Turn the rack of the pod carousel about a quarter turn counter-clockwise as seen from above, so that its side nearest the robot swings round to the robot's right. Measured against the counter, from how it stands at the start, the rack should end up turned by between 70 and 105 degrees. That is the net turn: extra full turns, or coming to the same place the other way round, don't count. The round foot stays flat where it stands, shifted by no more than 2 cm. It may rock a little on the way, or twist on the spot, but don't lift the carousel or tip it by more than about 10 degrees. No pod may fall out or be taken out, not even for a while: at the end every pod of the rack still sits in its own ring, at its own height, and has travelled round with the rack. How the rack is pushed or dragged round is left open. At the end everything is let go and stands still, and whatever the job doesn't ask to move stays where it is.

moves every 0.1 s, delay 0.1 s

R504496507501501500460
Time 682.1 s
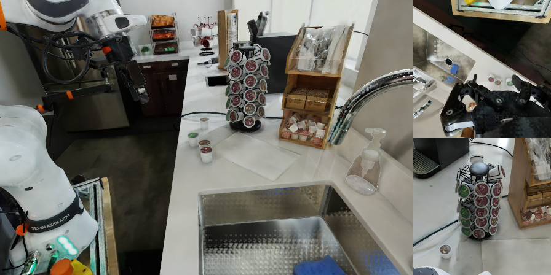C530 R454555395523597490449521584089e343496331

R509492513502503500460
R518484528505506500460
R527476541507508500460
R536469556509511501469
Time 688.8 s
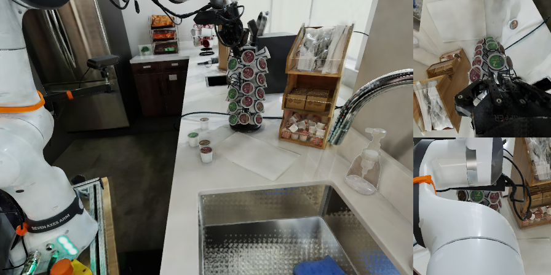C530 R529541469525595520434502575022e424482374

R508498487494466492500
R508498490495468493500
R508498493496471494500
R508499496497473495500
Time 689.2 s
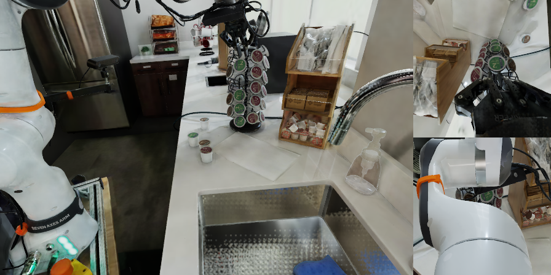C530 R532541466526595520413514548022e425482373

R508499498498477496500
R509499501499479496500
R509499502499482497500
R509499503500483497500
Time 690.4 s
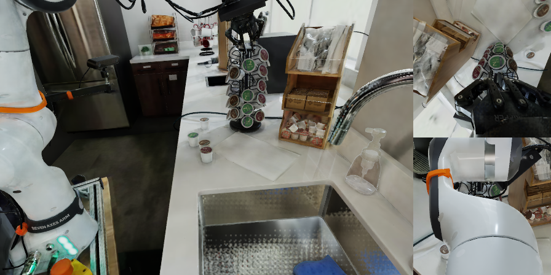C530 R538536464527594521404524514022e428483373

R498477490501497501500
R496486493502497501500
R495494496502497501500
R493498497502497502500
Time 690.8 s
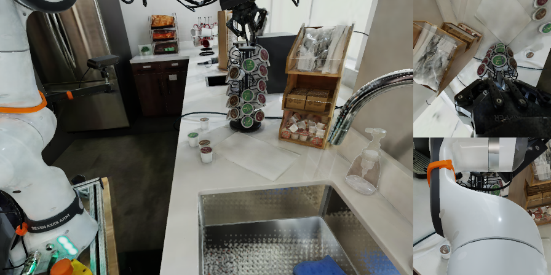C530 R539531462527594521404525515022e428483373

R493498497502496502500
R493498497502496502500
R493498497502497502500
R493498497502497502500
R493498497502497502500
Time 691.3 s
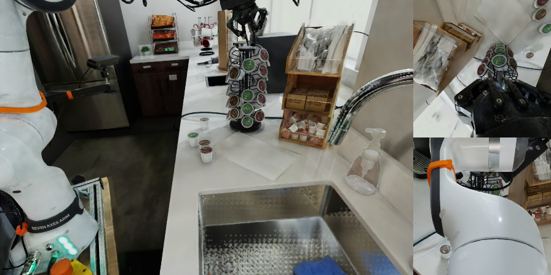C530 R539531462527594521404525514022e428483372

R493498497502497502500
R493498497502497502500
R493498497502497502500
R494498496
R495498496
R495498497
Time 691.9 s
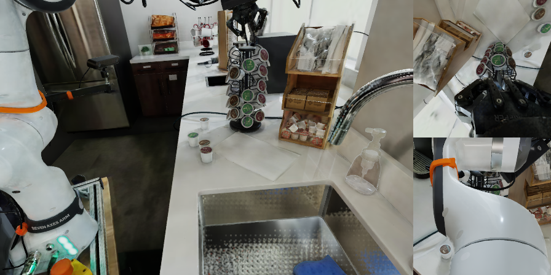C530 R538531462525594523403522512022e428483372

R496499497
R496501498
R497502498
R497502498
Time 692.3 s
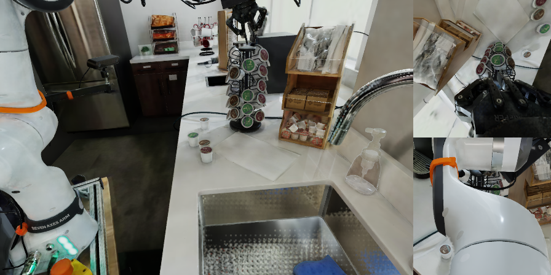C530 R538530462525594524403522512022e427483372

R497502498
R497501498
R497501498
R497501498
R497501498
R497501498
R498501498
R499500498
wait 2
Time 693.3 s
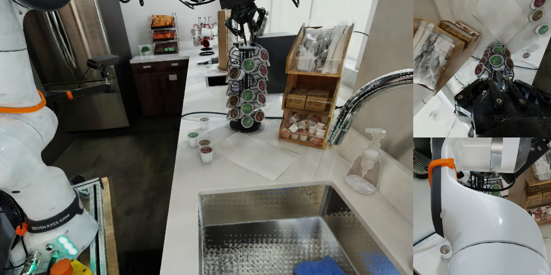C530 R537530462524594523403522512022e427483372

hold
hold
R497490496500500499540
R492480492500500499540
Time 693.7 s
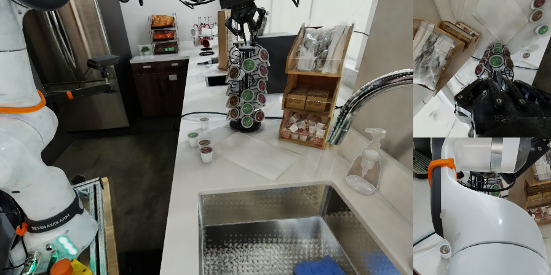C530 R537530462524594523403522512024e425482371

R479472480500500499540
R467468469499500500540
R460473461499500500538
R457479458498501499525
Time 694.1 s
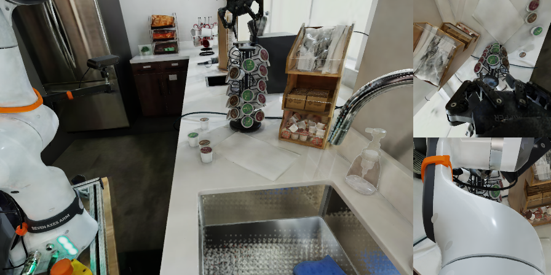C530 R532523458524594525403522511070e420480369

R464488464498501499512
R472495470
R483500481
R493502489
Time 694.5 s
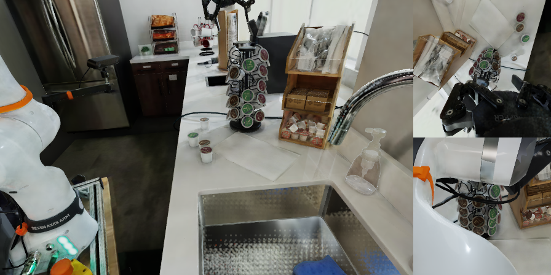C530 R521517449525594524403523512088e406475366

R499502495
R502501499
R503500500
R503498500
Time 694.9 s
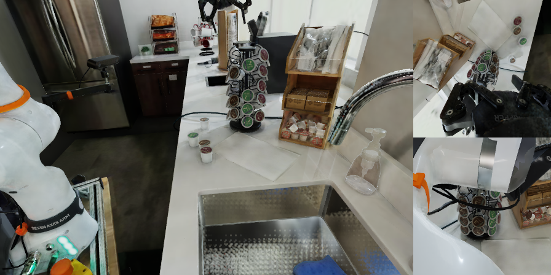C530 R519519447525594522403523512088e403475365

R503498501
R503498501
R503498501
R503497501
R504497501
R504497501
R504497501
R504497501
R504497501
R503497501
R503497502
R502497503
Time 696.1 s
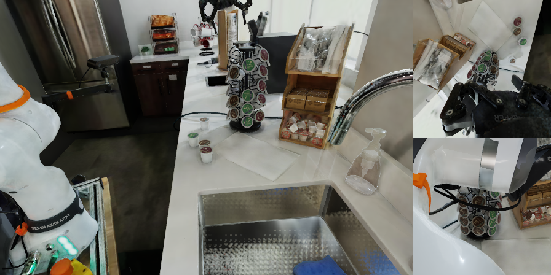C530 R520519446525594522403523512088e403475365

R502497503
R502497503
R502497503
R502498503
R501498503
R501499503
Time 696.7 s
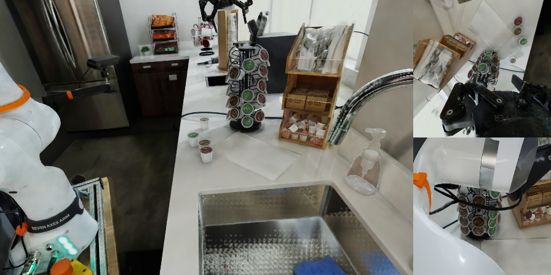C530 R520518446525594523403523512088e403475365

R501500503
R501500502
R501501502
R501501502
R501501503
R500501503
R500501503
R500501503
R500501503
R500501503
R501501503
R501501502
hold
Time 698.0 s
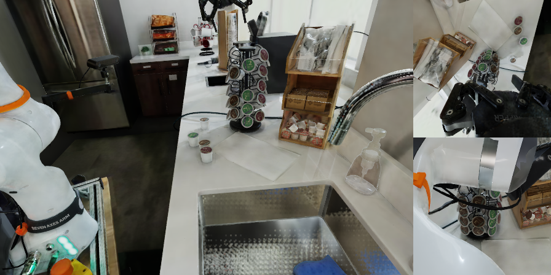C530 R520518446525594523403523512088e403475365

done
